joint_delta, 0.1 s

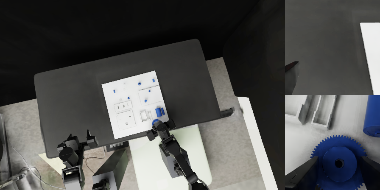R joints 15 75 30 -12 0 1, 290 -173 30, 54 14 -83, 24 -97 -1, 40. L joints 0 70 73 -44 1 0, 351 248 268, 76 -1 -65, 0 -100 1, 86. Camera 340 -87 1203, 14 -3 -99, -24 -97 0

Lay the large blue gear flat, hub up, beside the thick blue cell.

R500488513474500500502 L500500500500500500501
